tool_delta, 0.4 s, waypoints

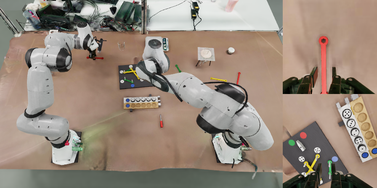R 14 1093 705, -13 99 11, -41 4 -91, 23. L -391 1268 988, 0 100 0, -5 0 -100, 32. Camera 1286, 0 89 45, 100 0 0

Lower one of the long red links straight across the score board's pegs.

R500500500500500500499 L500500503500500500501
